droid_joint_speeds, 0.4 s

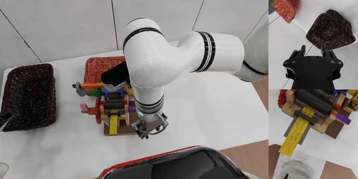R joints 92 95 -119 -83 -87 -111 249, 229 -36 274, -10 -8 -99, 36 -93 4, 32. L joints 16 -75 70 120 106 65 319, 353 368 267, 69 -17 -70, -33 79 -52, 41. Camera 112 38 792, 44 -10 -89, -21 -98 0

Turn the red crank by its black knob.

[-0.43, -0.36, -0.08, -0.64, 0.11, 0.16, -0.61, 0.44, 0.00, 0.00, 0.00, 0.00, 0.00, 0.00, 0.00, 0.29]
